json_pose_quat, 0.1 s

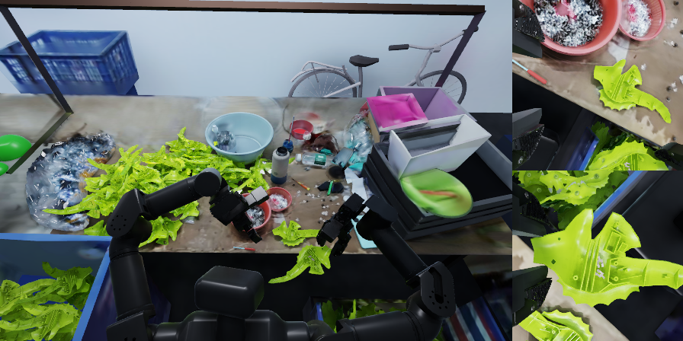R 351 -345 104, -16 15 -98, 69 72 -1, 35. L 392 -53 173, 17 -36 -92, -89 -46 2, 59. Camera -126 -47 1074, 68 -1 -74, 0 -100 1
{"right": {"position": [0.351, -0.345, 0.104], "rotation": [0.102, -0.371, -0.922, -0.038], "gripper": 0.035}, "left": {"position": [0.392, -0.053, 0.173], "rotation": [0.113, 0.837, -0.509, 0.168], "gripper": 0.059}}

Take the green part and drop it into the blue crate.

{"right": {"position": [0.303, -0.390, 0.103], "rotation": [0.099, -0.355, -0.929, -0.037], "gripper": 0.023}, "left": {"position": [0.391, -0.054, 0.172], "rotation": [0.114, 0.837, -0.508, 0.168], "gripper": 0.060}}
